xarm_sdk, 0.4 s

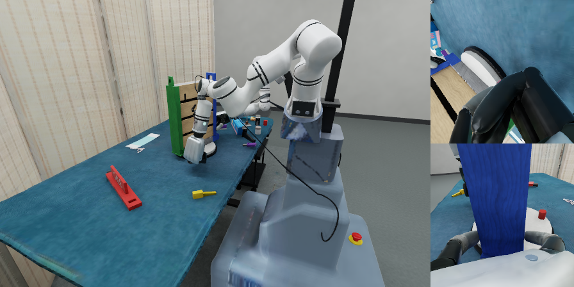R 438 -128 88, 14 96 -26, 99 -16 -5, 60, tips -4 84 135, -14 134 153, -15 87 76, -34 79 72, -51 80 66. L 401 113 40, 25 -74 -62, 22 67 -71, 16, tips 1 95 118, 21 114 147, 21 87 84, 37 78 73, 54 80 67. Camera 1 906 486, 34 -85 -40, -93 -37 -1
right.set_servo_cartesian([438.3, -128.2, 87.7, -168.7, -74.9, 70.0])
right.set_gripper_position(494)
right.move_thumb(-4.2, 83.9, 134.7)
right.move_index(-13.8, 134.4, 152.9)
right.move_middle(-15.4, 86.8, 76.4)
right.move_ring(-34.2, 78.7, 72.5)
right.move_little(-51.4, 80.2, 66.2)
left.set_servo_cartesian([400.6, 113.1, 40.1, -131.3, 19.5, -177.6])
left.set_gripper_position(129)
left.move_thumb(0.7, 94.8, 117.9)
left.move_index(21.0, 114.2, 147.4)
left.move_middle(21.2, 86.7, 83.7)
left.move_ring(37.0, 77.6, 72.6)
left.move_little(54.4, 80.3, 67.3)

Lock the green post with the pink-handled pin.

right.set_servo_cartesian([438.3, -128.3, 87.7, -169.1, -74.9, 70.4])
right.set_gripper_position(452)
right.move_thumb(-4.2, 83.7, 134.8)
right.move_index(-13.9, 134.3, 152.9)
left.set_servo_cartesian([406.6, 110.0, 38.8, -130.9, 20.0, -177.0])
left.set_gripper_position(0)
left.move_thumb(0.8, 94.8, 118.0)
left.move_index(21.0, 113.6, 147.1)
left.move_ring(37.0, 77.7, 72.5)
